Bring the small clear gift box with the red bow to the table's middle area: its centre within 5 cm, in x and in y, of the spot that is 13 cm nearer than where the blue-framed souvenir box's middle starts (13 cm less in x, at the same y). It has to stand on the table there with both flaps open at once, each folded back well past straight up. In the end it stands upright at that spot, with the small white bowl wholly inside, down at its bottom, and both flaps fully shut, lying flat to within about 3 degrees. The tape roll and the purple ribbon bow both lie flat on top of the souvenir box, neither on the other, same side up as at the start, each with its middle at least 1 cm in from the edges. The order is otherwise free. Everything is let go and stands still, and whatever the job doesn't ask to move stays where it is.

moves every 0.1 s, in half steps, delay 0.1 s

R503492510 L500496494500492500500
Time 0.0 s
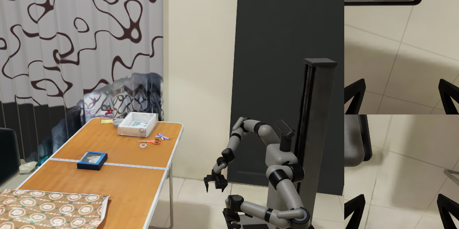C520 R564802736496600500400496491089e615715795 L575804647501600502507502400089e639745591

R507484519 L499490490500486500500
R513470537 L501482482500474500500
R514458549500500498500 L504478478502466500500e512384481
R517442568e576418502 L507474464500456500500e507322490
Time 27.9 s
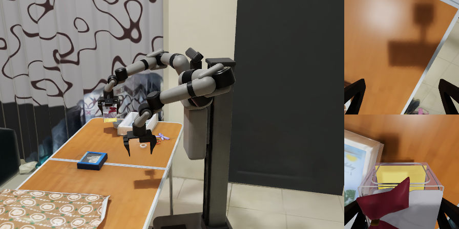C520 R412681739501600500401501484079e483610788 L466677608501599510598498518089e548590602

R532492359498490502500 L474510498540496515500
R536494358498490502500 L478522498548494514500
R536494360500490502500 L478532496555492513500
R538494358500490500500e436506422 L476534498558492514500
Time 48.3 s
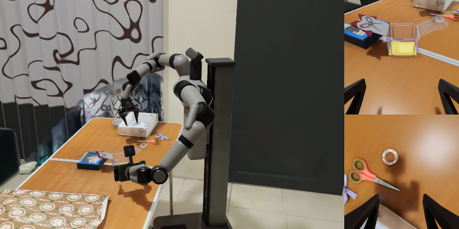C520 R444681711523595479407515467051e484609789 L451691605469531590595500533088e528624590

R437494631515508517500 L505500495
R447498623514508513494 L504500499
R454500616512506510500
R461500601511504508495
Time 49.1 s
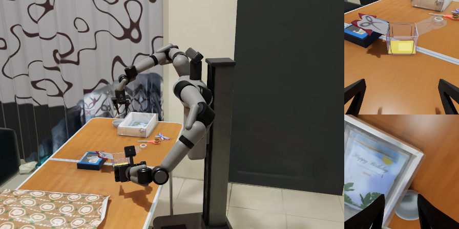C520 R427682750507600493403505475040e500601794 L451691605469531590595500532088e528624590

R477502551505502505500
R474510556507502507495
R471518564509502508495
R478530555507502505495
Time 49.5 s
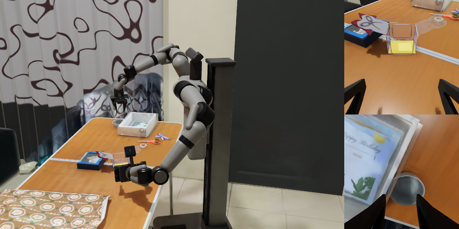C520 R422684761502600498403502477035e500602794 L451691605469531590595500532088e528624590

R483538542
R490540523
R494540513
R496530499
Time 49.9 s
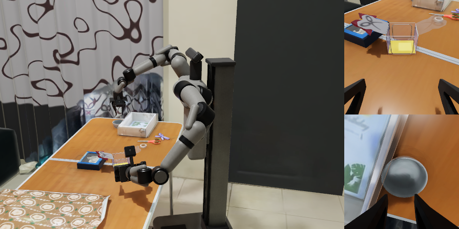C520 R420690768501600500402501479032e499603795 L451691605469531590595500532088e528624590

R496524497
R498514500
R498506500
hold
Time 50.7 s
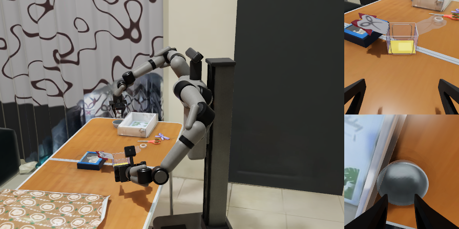C520 R420694768501600499402501478032e497606795 L451691605469531590595500532088e528624590

R498516500
R496532497
R501544496
R502548498
R502538500
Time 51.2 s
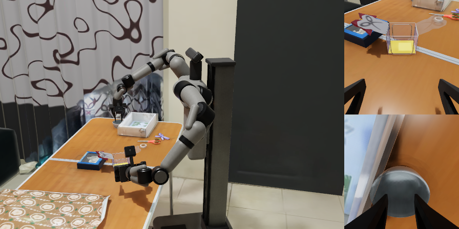C520 R419702767500600499403500477032e495608795 L451691605469531590595500532088e528624590

R502528500
R500512500
R500504502
R499498504502502500527
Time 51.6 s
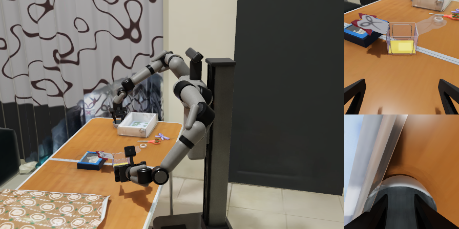C520 R419706767501600499403501477032e493611795 L451691605469531590595500532088e528624590

R499498504502502500527
R502500502502502500515
R502498502500502500513
R502498500500502500513
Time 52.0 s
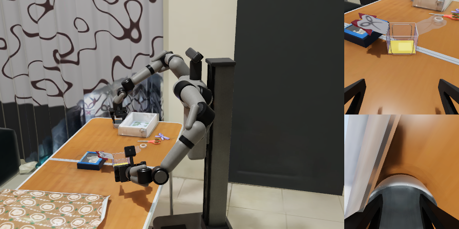C520 R419705767500600500403500477045e493611795 L451691605469531590595500532088e528624590

R502500500500502500513
R502500500500500500513
R502500500500500500513
R502498500500500500513
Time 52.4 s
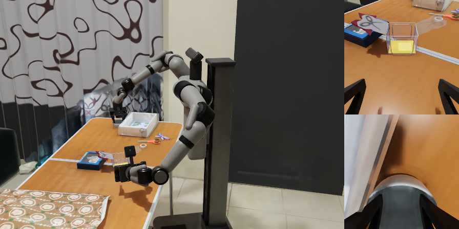C520 R419705767500600500402500478045e493610795 L451691605469531590595500532088e528624590

R500500498500500500513
R500486498500500500512
R498474502500500500512
R496452501500500500511
R488430502500500502511
R484424499499500504509
R484428499499498504509
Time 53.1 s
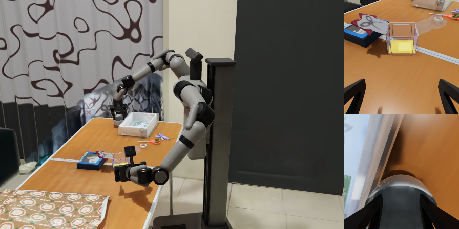C520 R419699768502600500402502479045e495608795 L451691605469531590595500532088e528624590

R489434492500498500508
R491434484500498500508
R488442474499498504508
R491454470499500504508
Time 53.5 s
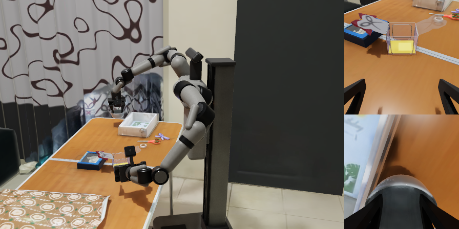C520 R418688766502600500402502478045e497604794 L451691605469531590595500532088e528624590

R494470475500500502508
R493478479500498502508
R495484483500498502508
R495486491500500502508
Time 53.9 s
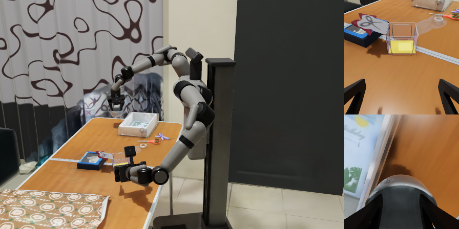C520 R418684763501600500402501478045e497603794 L451691605469531590595500532088e528624590

R495486495500500502508
R494486497500500500508
R494488497500498500508
R495488495500498502508
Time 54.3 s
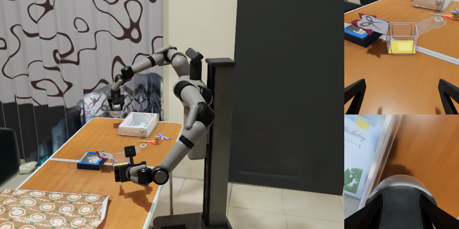C520 R418684762502600500402502478045e497603794 L451691605469531590595500532088e528624590

R496490497500500502508
R498494500500500502508
R498496500500500500508
R500496498500500500508
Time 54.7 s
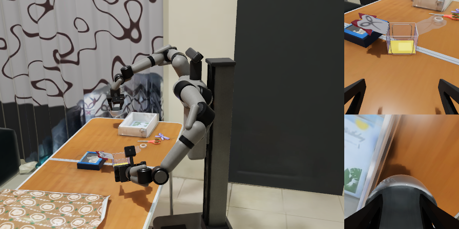C520 R417683762501600500402501478045e497603794 L451691605469531590595500532088e528624590

R500498500500500500508
R500498500500500500508
R500500500500500500508
R502500486500500500508
R504500474500500500508
R509500449500498500508
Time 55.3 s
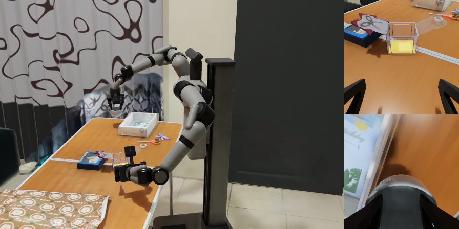C520 R417683761501600500402501479045e497603794 L451691605469531590595500532088e528624590

R511500433500496500508
R517502410500494500508
R519502398500494500508
R520500380500494500508
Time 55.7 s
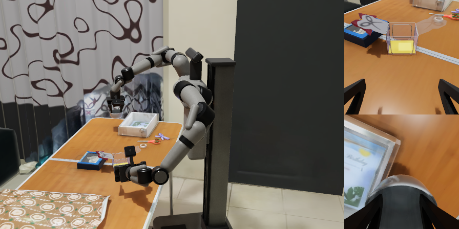C520 R420683746500600500402500478045e492605792 L451691605469531590595500532088e528624590

R522500372500494500508
R523500364500492500508
R525500364500492500508
R525500364500492500508
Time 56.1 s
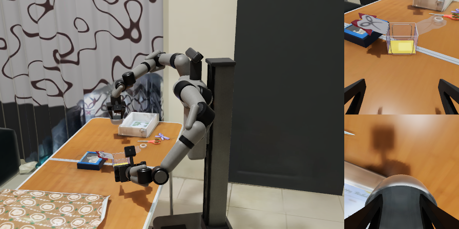C520 R424683722501600500403500476045e480610785 L451691605469531590595500532088e528624590

R525498364500492500508
R523498364500492500508
R520500368500494502508
R522500368500494502508
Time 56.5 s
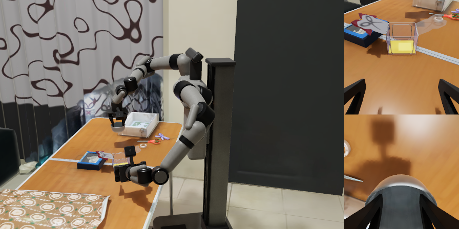C520 R430683692501600500404500472045e464616766 L451691605469531590595500532088e528624590

R524500368500494500508
R520498380500494500508
R519500390500496500508
R518500408500496500508
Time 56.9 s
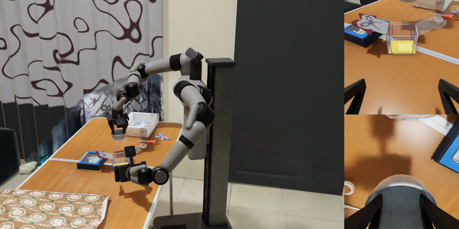C520 R434683668501600499405501470045e456619746 L451691605469531590595500532088e528624590

R516500419500496502508e495492420
R513500435502498502508e499488433
R507500446502498502508
R508500455500498500508
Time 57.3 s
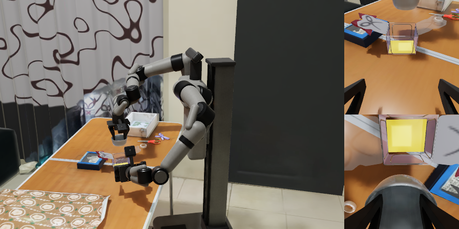C520 R437683654501600499405501468045e455618732 L451691605469531590595500532088e528624590

R506502463500498500508
R507506457500498500508
R509512449502498500508
R509518457500498500508
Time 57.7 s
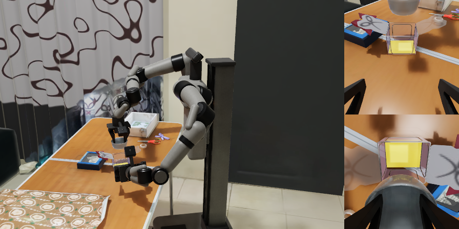C520 R437683646500600499406500467045e455619724 L451691605469531590595500532088e528624590

R509522473500498500508
R504524489500500500508e503504484
R494522497502502502508e501502492
R498512500502500500508
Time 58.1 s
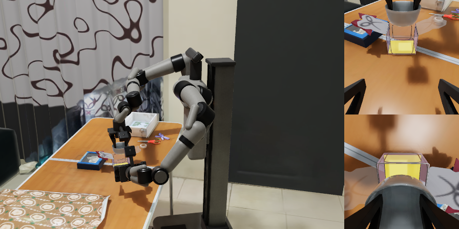C520 R439688643501600500405501467045e456621719 L451691605469531590595500532088e528624590

R500504498500498500508
R500502498500498500508
R498502500500500500508
R498502500500500500508
R498514498500500500508
R496526497500500500508
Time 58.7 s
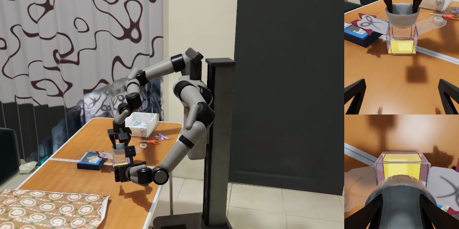C520 R439688642500600500406500467045e456622719 L451691605469531590595500532088e528624590

R498530498500500500508
R498530498500500500508
R500530498500500500508
R500530498500500500508
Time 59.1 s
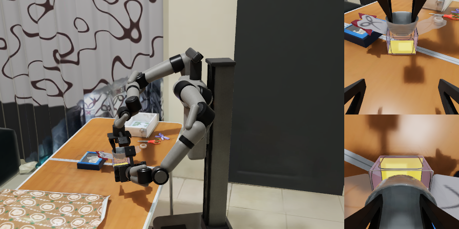C520 R439694642501600500405501468045e456625718 L451691605469531590595500532088e528624590

R500530500500500500508
R498530498498500502508
R498530498500500502508
R500532500500500500508e503508494
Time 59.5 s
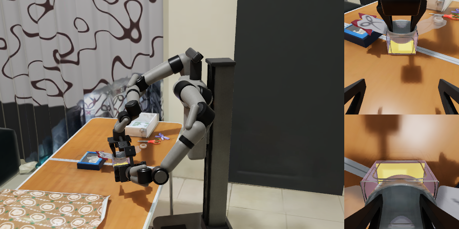C520 R438700642501600500405500468045e456629718 L451691605469531590595500532088e528624590

R500528498500498500508
R500524500500500500508
R500512498500500500496
R500506498
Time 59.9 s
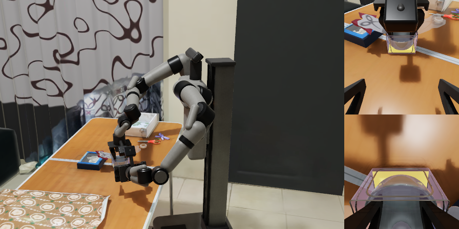C520 R439704642501600500405501468045e456630717 L451691605469531590595500532088e528624590

hold
hold
hold
hold
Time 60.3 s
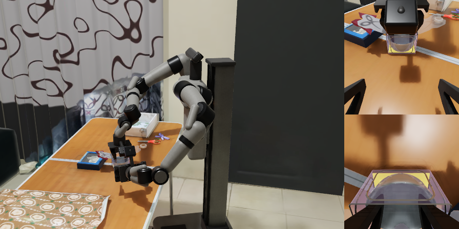C520 R439704642501600500405501468042e456630717 L451691605469531590595500532088e528624590

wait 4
R500486500 L500498500500500500495
R500470500 L500498500500500500495
R502444500500500500495 L500498500500500500490
R502424500500500500495 L500498500500500500490
R497414506500502502495 L500498500500500500490
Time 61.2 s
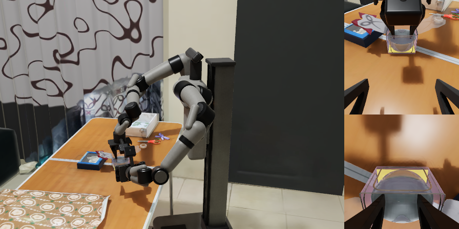C520 R439696641501600500406501466037e456625718 L452691605469531590595500532075e528624590

R496416511 L500498500500500500490
R495432530 L500498500500500500490
R493448543500506500500 L500498500500500500490
R490468573500510498500 L504502513500500500490
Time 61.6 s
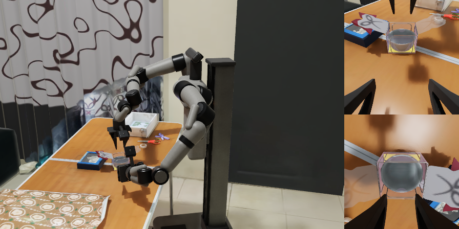C520 R439684644500600499406500466034e456617722 L452691605469531590595500532062e529624590

R489480591502510498500e498468581 L508504526498500500490
R485484615502512500500e505466600 L516510549498500500490
R476480628499512504500 L522512563496500499490
R480482641500512500500 L527512580494500499490
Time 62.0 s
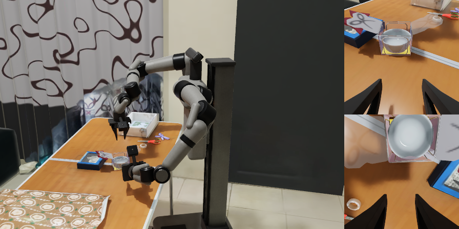C520 R437681662501600499404501471034e457612738 L454693611470532590595499533046e530622590

R478482642502512500500 L531512591494500501490
R480480641502512500500 L531512594494500499490
R485480639500512500500 L527514592494500499490
R486482642500514500500 L513508581496500501490
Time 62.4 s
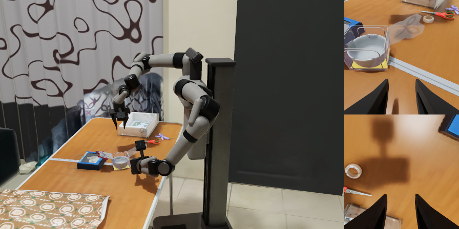C520 R433678692500600499402500478034e466606764 L462697633470536588595499532028e533617591

R488482642502514500500 L500504571498498500490
R488480640500512500500 L488500559498498500490
R486478640500512500500 L485496552500500502490
R486478642502512502500 L485496540502500502492
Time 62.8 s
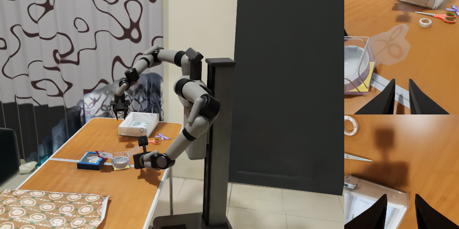C520 R430676720501600499401501486034e482600781 L461698644470538588594499533012e533616591

R488480640502512500500 L489498531502500500494
R487478638502512500500 L493488517500500500495
R485480639502514502500 L496474510500500502495
R488482630500514502500 L496462501
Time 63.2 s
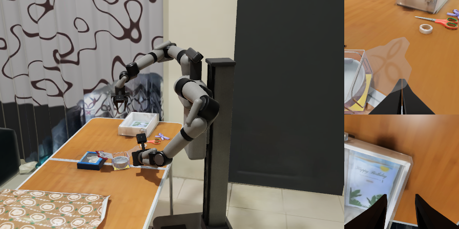C520 R427673746501600500400501492034e498596790 L460696649470537588595500532000e533616592

R492484618500512500500 L494460497
R493484598500508500500 L487456496
R495488586500508500500 L481454495500502500505
R495490568500506500500 L471460491
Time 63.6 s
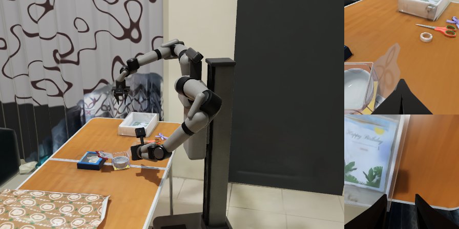C520 R425671766500600499400500497034e508594792 L458689647470537588594499533000e535612592

R496490558500506500500 L465464490
R497492540 L461476489
R499492530 L457484489
R499494516 L455496488
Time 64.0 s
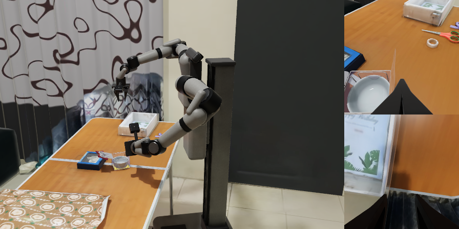C520 R424670775500600499400500499034e510594793 L450684645470537588594500533000e534612592

R501496506 L457504491
R502496502 L463512492
R502496502 L467518492
R502496502 L473526493
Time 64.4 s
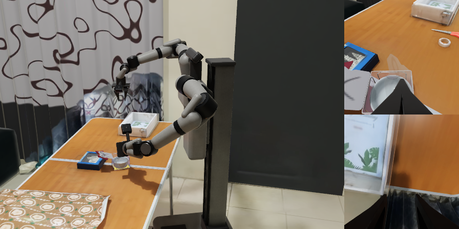C520 R424670776500600499400500500034e510594793 L442685642470538587595501532000e530616591

R502496502 L478530498
R500496500 L486528502
L490526500
L496520501
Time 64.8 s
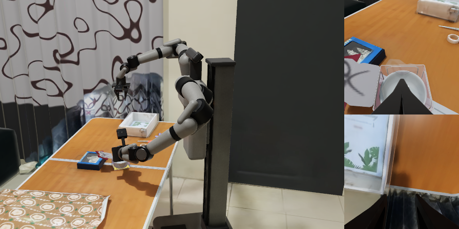C520 R424670776500600499400500500034e510594793 L438690641469537588594500533000e526621591

L498516502
L499512504
L500512502
L502508502
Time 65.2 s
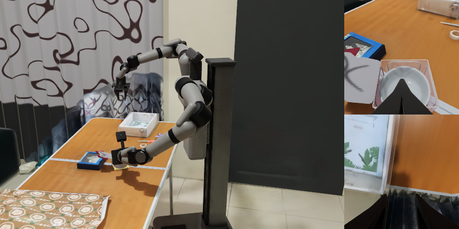C520 R424670776500600499400500500034e510594793 L438692641469537588594500533000e525623591

L502504500
L502504500
L502504500
L502504500
L502504500
L502504500
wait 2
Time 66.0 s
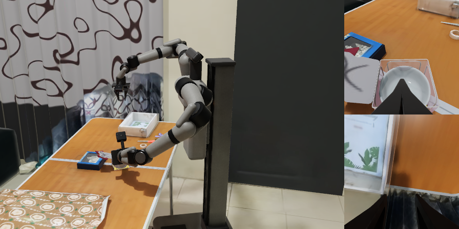C520 R424670776500600499400500500034e510594793 L438692641470537588595500533000e525624591

hold
L500490498
L501480494
L500480476
L501484456
L489492443
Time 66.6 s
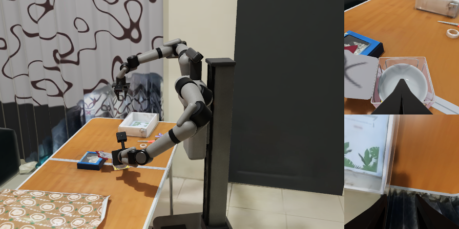C520 R424670776500600499400500500034e510594793 L439692637471538588595499531000e525624591

L483498442
L465510457
L445516477
L433518487
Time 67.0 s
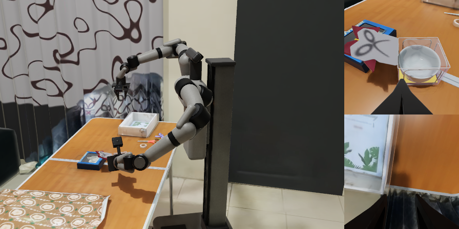C520 R424670776500600499400500500034e510594793 L432694626470539587594500533000e522628591

L435522491
L446518507
L455508525
L469498541
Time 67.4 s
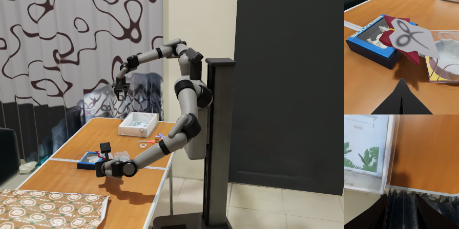C520 R424670776500600499400500500034e510594793 L422699626470538588595499533000e515637593

L474492546
L479488539
L482486532
L489474516
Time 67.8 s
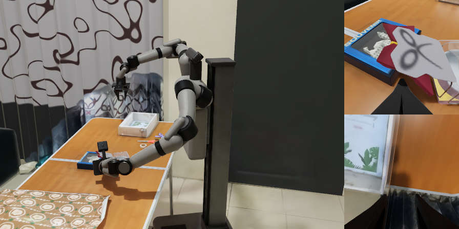C520 R424670776500600499400500500034e510594793 L419700632471537588595499532000e513639594

L493462507
L495448503
L496444497
L506444503
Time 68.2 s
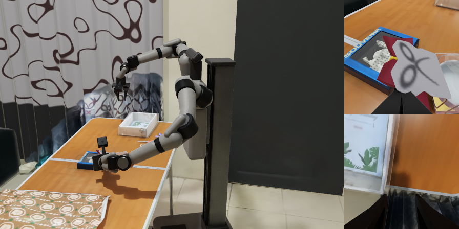C520 R424670776500600499400500500034e510594793 L419695634471538588595499531000e513636593

L513446506
L523452508
L527456507
L533466510
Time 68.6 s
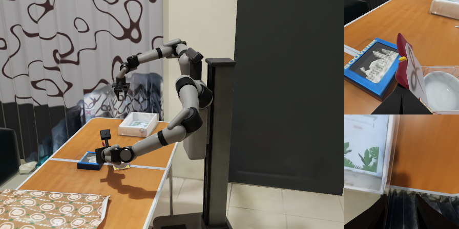C520 R424670776500600499400500500034e510594793 L424687636472538588595499531000e518628591

L536474512
L536484512
L534490512
L531500511
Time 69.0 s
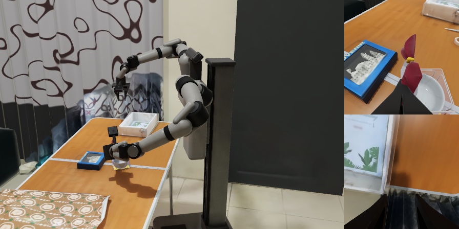C520 R424670776500600499400500500034e510594793 L432685638471538588595499532000e523623591

L531508511
L527516511
L523520510
L513518508
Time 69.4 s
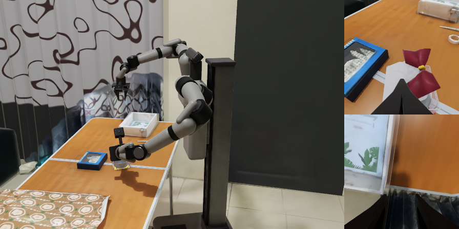C520 R424670776500600499400500500034e510594793 L438689640471538588595499532000e526622591

L509514506
L503510505
L501508504
L498506502
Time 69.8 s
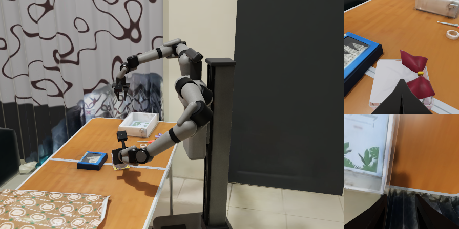C520 R424670776500600499400500500034e510594793 L439692641471538588595499532000e526623591

L498506502
L498506500
L498504500
hold
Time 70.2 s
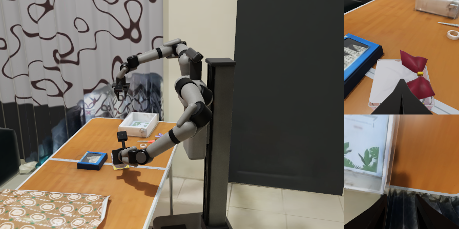C520 R424670776500600499400500500034e510594793 L439692641471537588595500531000e526623591

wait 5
L500488498
L500474498
L498458498492500499500
L496446499486504500500
L495444503483508503500
L499454506481508503500
